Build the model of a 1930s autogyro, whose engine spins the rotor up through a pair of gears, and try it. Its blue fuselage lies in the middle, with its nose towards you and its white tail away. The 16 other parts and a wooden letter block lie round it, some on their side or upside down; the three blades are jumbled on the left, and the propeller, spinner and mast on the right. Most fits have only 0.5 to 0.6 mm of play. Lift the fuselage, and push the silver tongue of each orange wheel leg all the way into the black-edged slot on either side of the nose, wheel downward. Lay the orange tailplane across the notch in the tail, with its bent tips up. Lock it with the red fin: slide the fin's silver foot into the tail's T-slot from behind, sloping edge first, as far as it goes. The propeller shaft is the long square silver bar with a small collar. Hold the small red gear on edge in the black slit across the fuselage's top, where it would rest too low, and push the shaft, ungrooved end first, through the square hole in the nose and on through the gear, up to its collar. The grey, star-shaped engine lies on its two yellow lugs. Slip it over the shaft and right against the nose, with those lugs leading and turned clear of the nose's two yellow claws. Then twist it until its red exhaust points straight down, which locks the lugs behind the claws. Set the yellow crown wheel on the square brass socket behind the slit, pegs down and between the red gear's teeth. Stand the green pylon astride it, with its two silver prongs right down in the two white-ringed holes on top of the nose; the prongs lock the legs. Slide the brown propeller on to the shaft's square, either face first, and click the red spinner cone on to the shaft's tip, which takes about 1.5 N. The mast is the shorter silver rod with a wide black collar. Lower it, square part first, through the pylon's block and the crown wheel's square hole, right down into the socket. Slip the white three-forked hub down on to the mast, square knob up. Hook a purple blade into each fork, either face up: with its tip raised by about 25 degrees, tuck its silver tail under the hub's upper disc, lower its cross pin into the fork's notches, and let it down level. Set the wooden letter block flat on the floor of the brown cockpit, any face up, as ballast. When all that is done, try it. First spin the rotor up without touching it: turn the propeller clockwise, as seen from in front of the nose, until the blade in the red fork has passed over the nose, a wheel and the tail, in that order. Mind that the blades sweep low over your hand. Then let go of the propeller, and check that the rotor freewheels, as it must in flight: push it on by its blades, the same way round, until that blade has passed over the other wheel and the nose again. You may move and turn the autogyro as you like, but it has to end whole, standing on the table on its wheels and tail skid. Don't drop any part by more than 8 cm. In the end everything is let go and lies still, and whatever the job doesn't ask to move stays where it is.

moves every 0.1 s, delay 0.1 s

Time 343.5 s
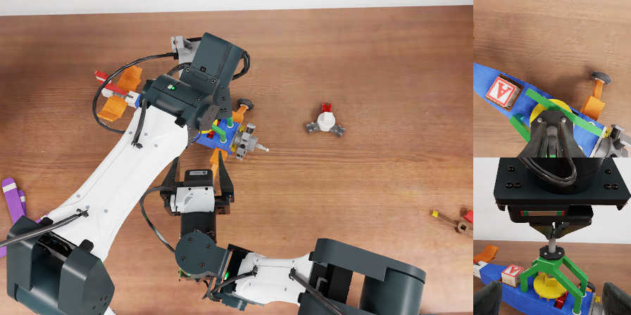C569 R484675318497500600600500503069 L483680348491583555599500516009

L500505497
L500505497
L501505497
L500505497
L500505497
L500505497
L500505497
L500505497
L501504497500502501492
L502504497502505501492
L500504497502502501492
L499504498501497501492
L499504499499496501492
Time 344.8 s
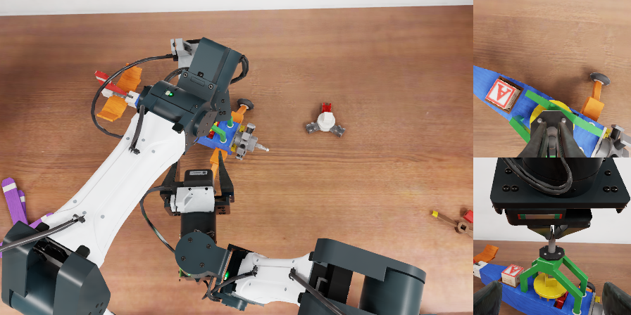C569 R484675318497500600600500503069 L483680348492581557599500515009

L499504500499495501492
L500506500499497500492
L500509500499500500492
L500509500
